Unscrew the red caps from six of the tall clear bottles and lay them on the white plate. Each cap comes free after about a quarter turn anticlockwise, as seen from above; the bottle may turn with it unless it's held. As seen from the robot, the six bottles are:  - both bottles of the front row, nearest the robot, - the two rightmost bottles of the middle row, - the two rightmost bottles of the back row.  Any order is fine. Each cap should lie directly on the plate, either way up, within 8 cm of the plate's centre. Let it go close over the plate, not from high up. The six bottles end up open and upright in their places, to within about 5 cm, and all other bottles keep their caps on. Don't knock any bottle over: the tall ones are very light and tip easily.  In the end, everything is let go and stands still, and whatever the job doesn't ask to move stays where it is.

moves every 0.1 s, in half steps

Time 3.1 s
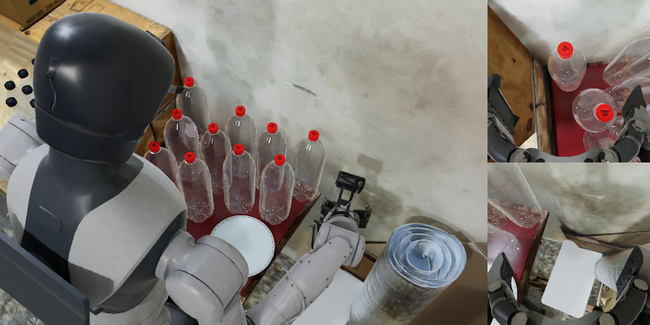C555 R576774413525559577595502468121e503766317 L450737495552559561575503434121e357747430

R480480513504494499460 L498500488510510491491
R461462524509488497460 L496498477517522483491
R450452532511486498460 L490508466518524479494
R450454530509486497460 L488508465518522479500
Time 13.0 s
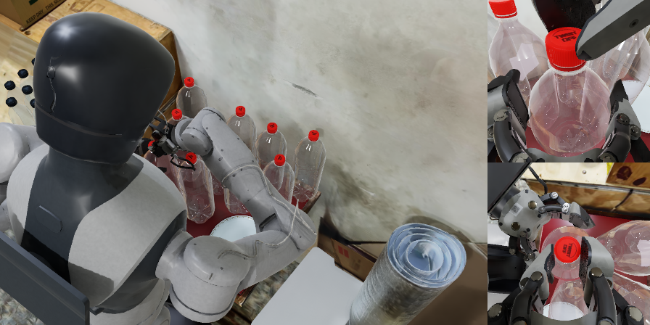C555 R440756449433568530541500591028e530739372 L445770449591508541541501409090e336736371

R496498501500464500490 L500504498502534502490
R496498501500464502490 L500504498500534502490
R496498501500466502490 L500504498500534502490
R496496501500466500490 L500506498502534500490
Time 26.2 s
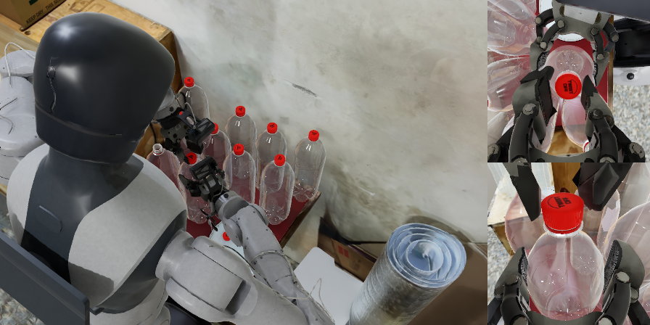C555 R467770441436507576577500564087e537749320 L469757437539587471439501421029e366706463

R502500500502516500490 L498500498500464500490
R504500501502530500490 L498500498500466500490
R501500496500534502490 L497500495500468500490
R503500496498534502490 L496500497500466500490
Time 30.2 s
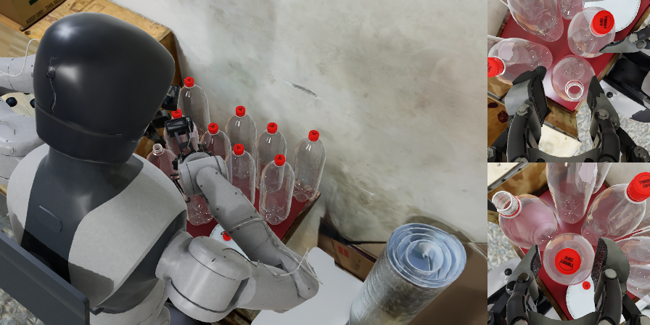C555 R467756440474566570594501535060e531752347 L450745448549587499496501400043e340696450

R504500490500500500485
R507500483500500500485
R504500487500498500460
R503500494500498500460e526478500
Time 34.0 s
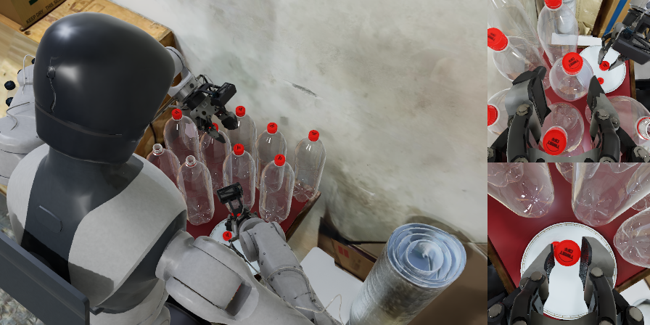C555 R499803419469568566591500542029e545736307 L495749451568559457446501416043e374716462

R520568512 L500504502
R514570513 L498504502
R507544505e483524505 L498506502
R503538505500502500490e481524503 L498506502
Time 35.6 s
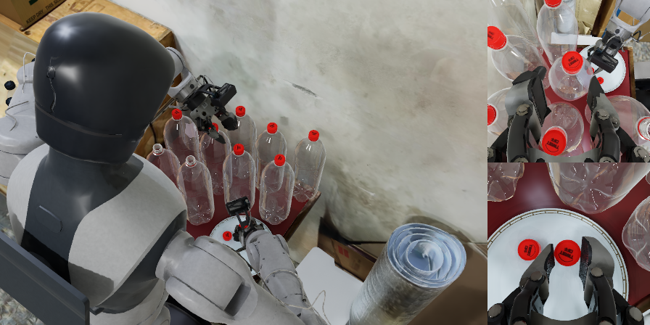C555 R503827422470568567591500541029e538746312 L495750452568560457446501416043e374714463

R498508498
R496502499
hold
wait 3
R498512500 L512510488500508500500
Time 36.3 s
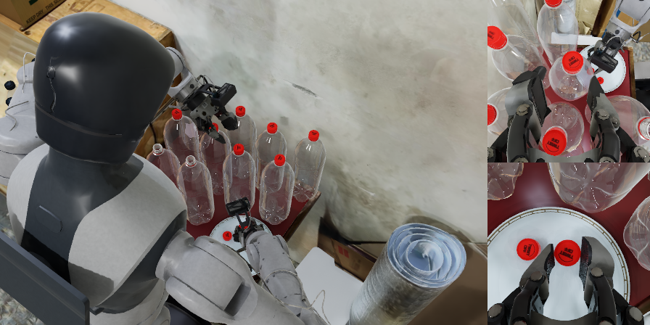C555 R503828422470568566591500541029e538747313 L495750452568560457446501416043e375714463

R498522500 L524520478500516500500
R500524498 L529524470500520500500
R498520498 L529524472500518500500
R500512500498502500515 L524518478500514500500
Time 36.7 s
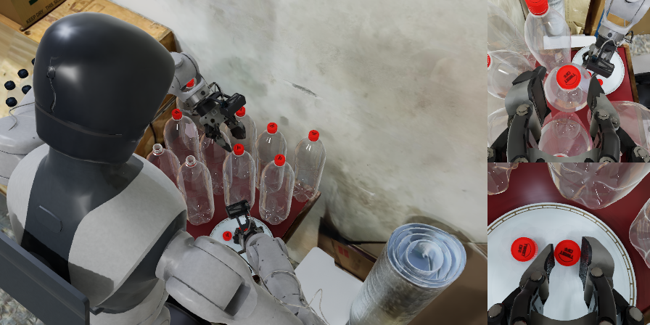C555 R503832422470569566591500541029e537748314 L500755446562560449436501423043e383717463

R498504500498500500515 L519514483500512500500
R498484500500500500513 L510508491500506500500
R498468500 L505502497e505486505
R498448498500500500512 Le499480508
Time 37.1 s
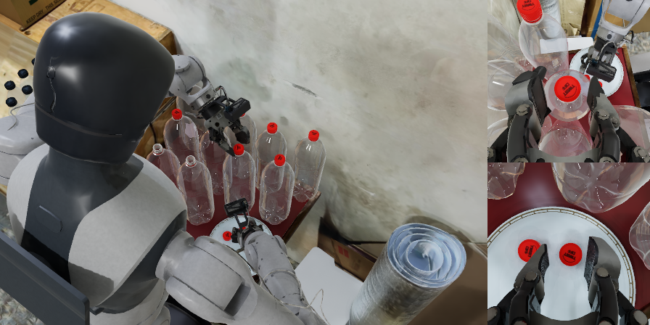C555 R502828422470569566591500541044e538747313 L502756445560559446433501426043e387716463

R499436496500502500512
R495428495502502500540
R489428492502500500540
R485430491502500500530
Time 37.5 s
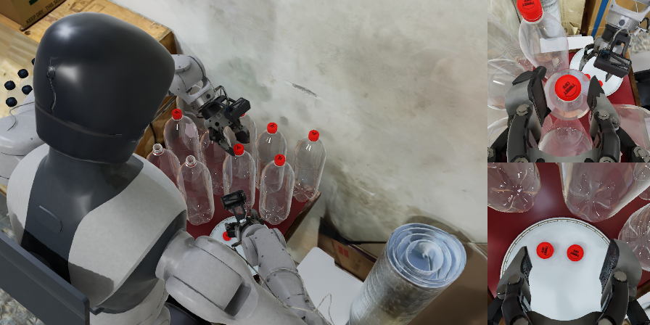C555 R500814421470569566591500540086e541742309 L502756445560560447433501426043e387715464

R481430491502500500512
R481430491e505484481 Le499482506
R485430493e503486482 Le499480506
R490428500
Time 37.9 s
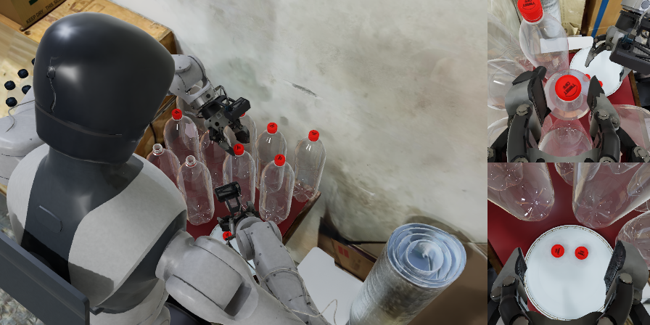C555 R496801420470568566591501541093e542739306 L502756445560560447433501426043e387713465

R495428503
R503426509
R508426514504500501500
R513426516 Le499484504
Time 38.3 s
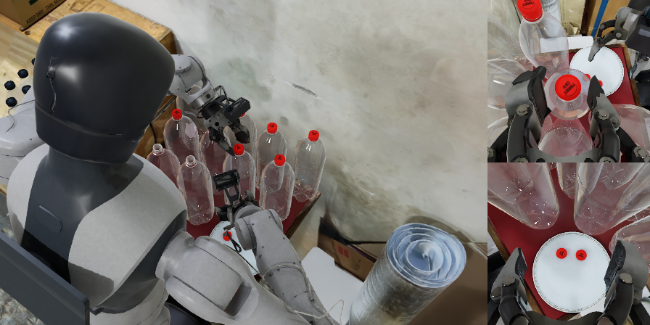C555 R496787421469568567591502541093e545736307 L502756445560560446433501426043e387712465

R517426517 Le499482506
R519426519
R519426521502498498500
R521428522
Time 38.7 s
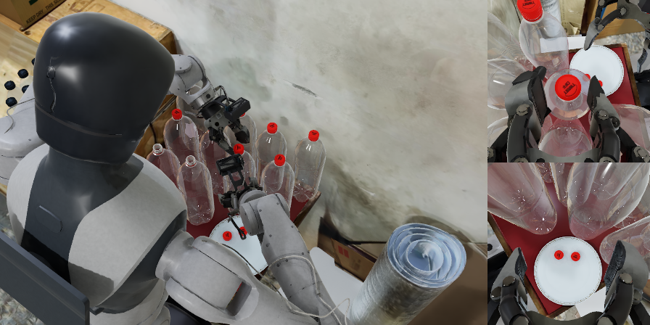C555 R499773424468568566591502542094e547733309 L502756445560560447433501426043e387710465

R522426524
R522426526504498499500e505504521
R520426528506498499500e504508525 Le499482504
R521428530506498501500 Le501480504
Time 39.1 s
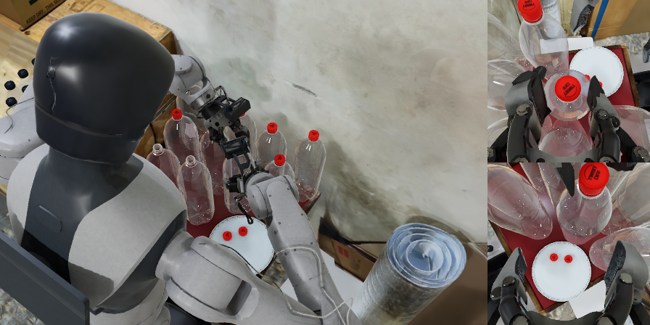C555 R502760428467567567590501543094e549733314 L502756445560559446433501426043e387709466

R519430530506496501500
R520434536508494501500
R518440540508490503500
R512460538510490504500
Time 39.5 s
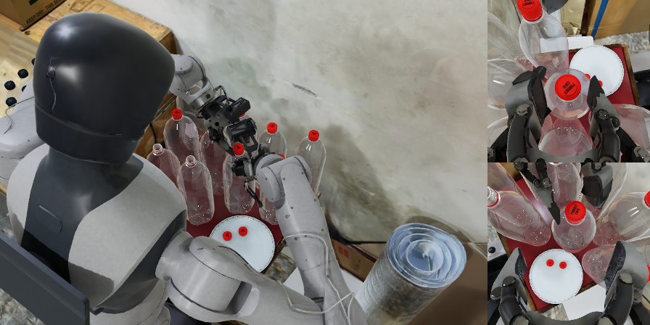C555 R505748435462564567587501549094e550734321 L502756445560560447433501426043e387708466

R506476536510490504500
R494508534511482508500 Le501484504
R485528538514476511500 Le501482504
R486552536510482510500
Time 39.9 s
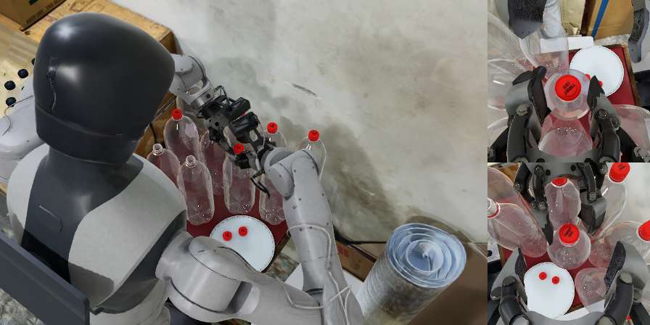C555 R503749442450555567580499561094e549737325 L502756445560560447433501426043e387706466

R482560533507486509500
R482562523501492506500
R487556516e474532510
R488544510e477528504
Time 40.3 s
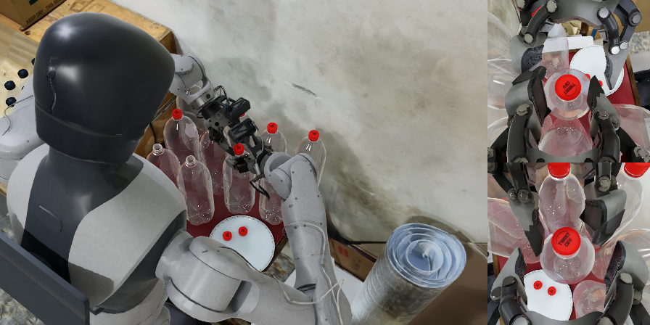C555 R501761446445553565576500565094e545742328 L502756445560560447433501426043e387705466

R493524505 Le502484502
R495520505 Le502482502
R497522506
R493524503
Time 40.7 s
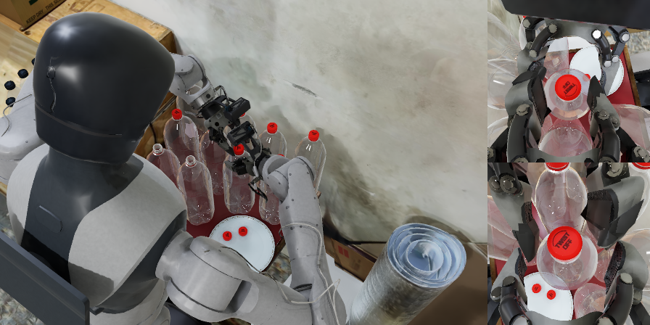C555 R500765448445552565577500564094e543745329 L502756445560560447433501426043e388703467

R495520503
R495516503
R495516503
R496514501 Le502484502
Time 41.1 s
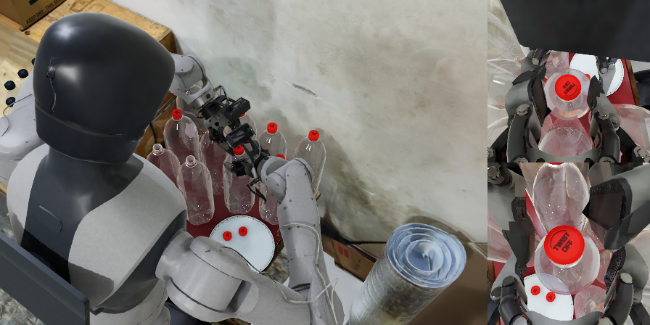C555 R499767448445552565577500564094e542746329 L502756445560560447433501426043e388703467

R496516501 Le502482502
R498512502
R498508500
hold
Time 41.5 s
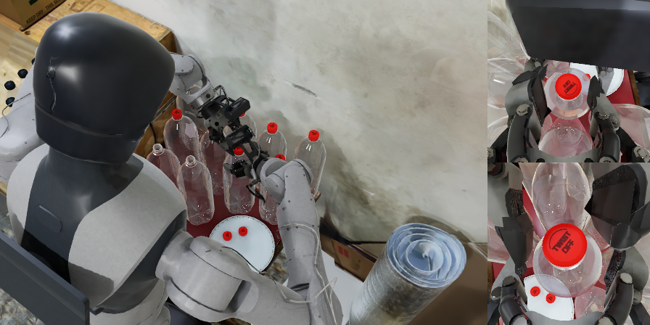C555 R499769449445552565577500564094e541746329 L502756445560560447433501426043e388701467

hold
hold
R500502500500500500466
R500502502500500500466
R500502502500500500476 L500500498500500500460
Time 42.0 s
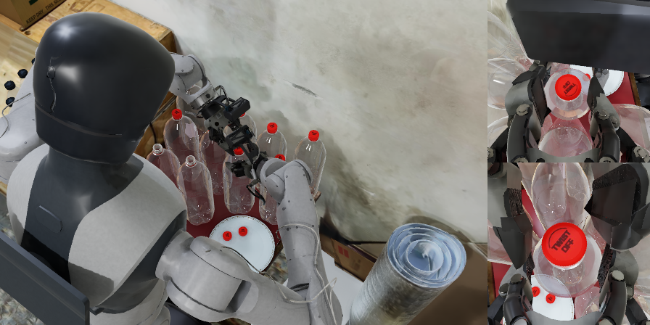C555 R499769449445552565577500564076e541746329 L502756445560560447433501426037e388701467

R500500500500500500484 L500500498500498500460
R500500500500500500484 L498500498500496500470
R500500500500500500484 L498500498500496500473
L500500500500482500473e480488501
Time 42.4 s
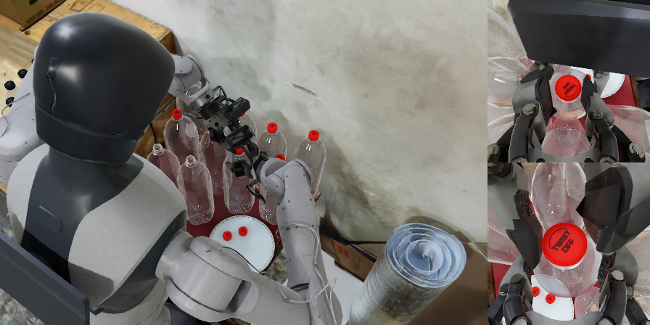C555 R499769449445552565577500564076e541747329 L502756445562560450437501423029e386701467

L500500500500468500473e464490500
L496500499500464500490
L496500497500466500490
L496500497500466500490
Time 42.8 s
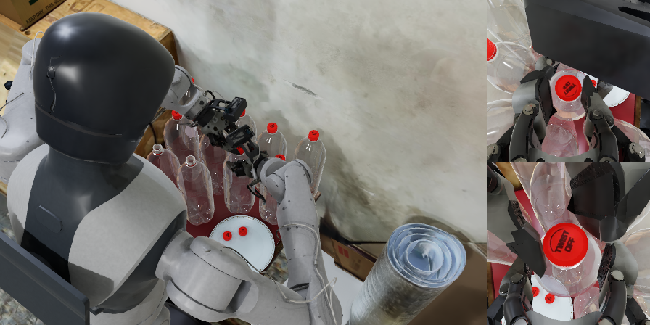C555 R499769449445552566577500564076e541747329 L503756446573560468459502409029e380700467

R498502500500504500490 L496500497500464500490
L496500497498464500490
R498502498500504500490 L494500497498466500490
L496500497500466500490
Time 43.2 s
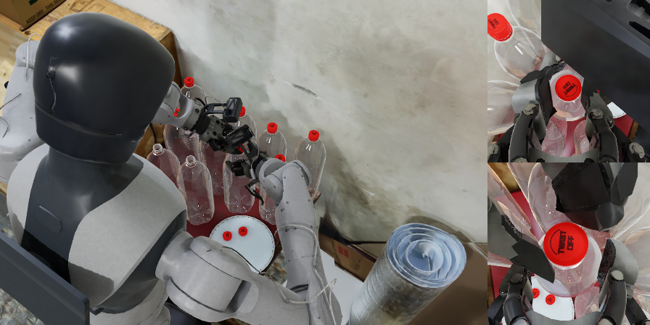C555 R499769449447552567579500562076e541747329 L503756446580559489485502401028e376702466

R500502498500504502490 L497500495500464500490
L497500495500464500490e505528497
R503502496498504500490 L499502496498466500490e513530496
R505502497498506500490 L499502496498466500490
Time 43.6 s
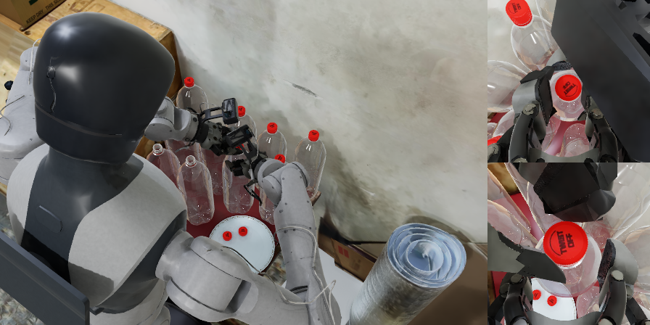C555 R499769449449552569580500560076e540747328 L502756447580559511512502401028e378706466

R503502496 L499502496498464502490
R502502498500504498490 L499502496500464502490
R504502499500506498490 L499502496500466500490
R505502497 L499498496500466500490e533596471
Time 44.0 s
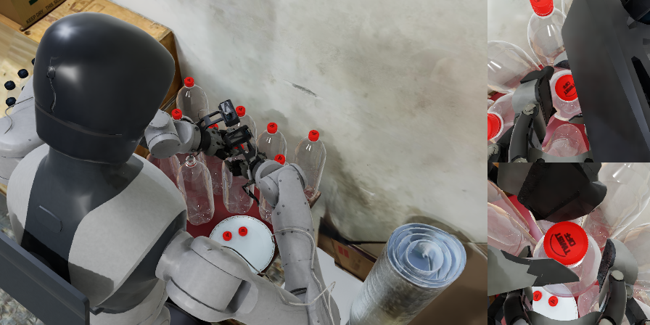C555 R499769449451552570582500557075e540748327 L502756447574559531537503407028e385712464

R507502497500504500490 L501494496498464500490e525674425
R506502499 L500496498494472497490e515654425
R504502499 L498500500492478497490e510604441
R504502501 L496506497492490499516
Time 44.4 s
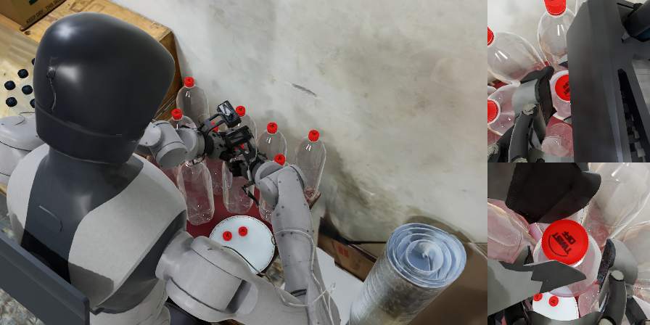C555 R499769449452552571583500556075e540748326 L502755447569559542550502414028e388733455

R504502501 L500502500498500500516
R506502501 L500500500500504500514
R506502501 Le490534474
R506502501498502500520 L481492495500508500500e470538471
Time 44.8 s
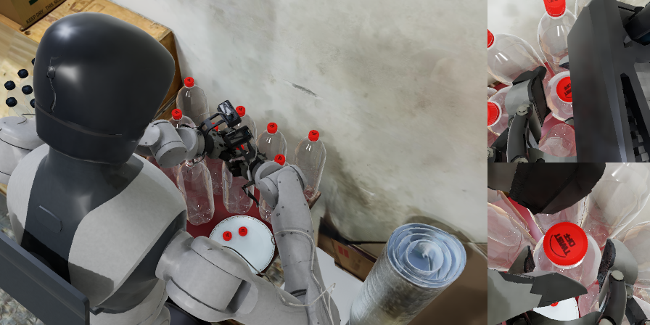C555 R499769449452552571583500556077e540748326 L502755447570559540548502412043e386736452

R506502501498502500520 L465484482496514499500
R504502501500502500515 L451478488498522500500
L446478495500526500500
R502478500493500495500 L445484503500524500500e413490485
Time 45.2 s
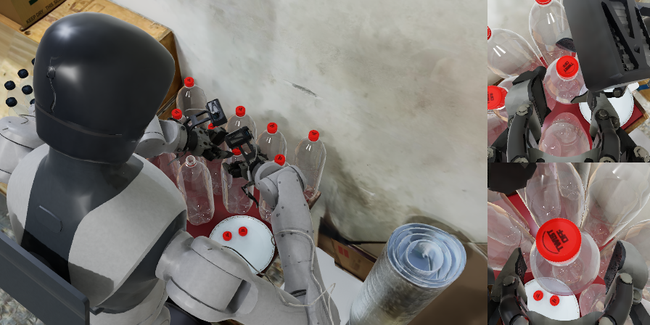C555 R499770449452552570583501556093e540748326 L494752443575560528534501406043e375737451

R502460500488500490500 L452488506500520500500e423490485
R499446504493500491500 L460492507500516500500
R499466504 L479494507502508500500
R500474502497500495466 L483496507500506500500
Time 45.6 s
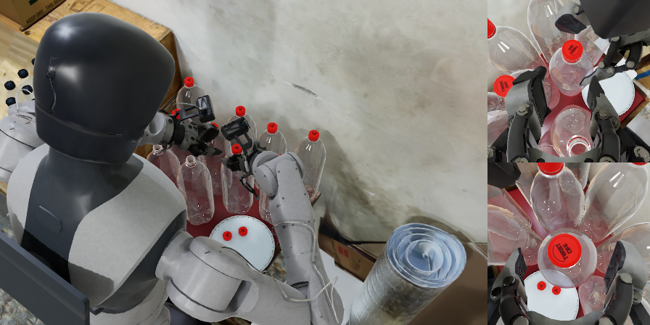C555 R499763448455560566583501556088e542746331 L487750444578560518522501402043e363734449

R502476502495500495466 L481496503500510500500
R499472504497500495477 L479498507502508500500
R502478502496502497494 L483498505502506500500
R500480502496500497500 L485498504500506500500
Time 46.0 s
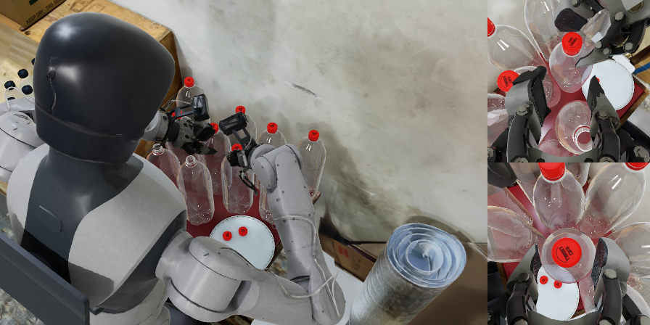C555 R498760448456564563583501556061e543744335 L484750444579560513516501401043e358731448

R502482502 L487498504500506500500
R501482504498500498500 L487498504500506500500
R502482502496502497500 L488498502
R502484502 L489498504502502500500
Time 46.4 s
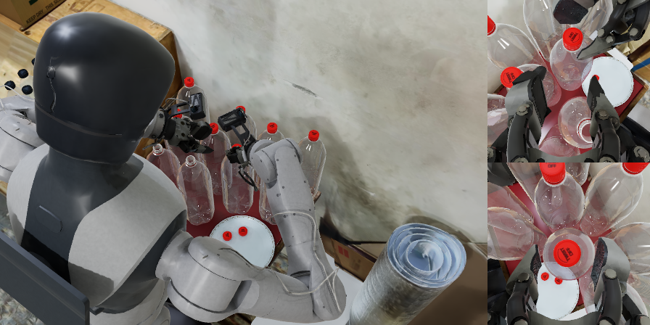C555 R498757448457566562583501556060e543743337 L481749445579560511513501401043e354729448

R500490502 L494498501
R502496502 L498500502
R502496502
R504498503
R504498501
R504498501
R504498503
R504498503
R504498501
R504498501
R504498503
R504498503
R504498501
